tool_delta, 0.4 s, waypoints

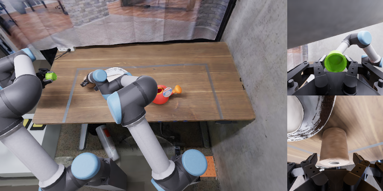R -429 982 735, -56 71 43, -61 0 -79, 85. L -508 704 545, 98 -19 3, 3 0 -100, 42. Camera 1042, -2 86 52, 100 2 0

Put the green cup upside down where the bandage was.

R484500468500500501501 L500500499500500500460
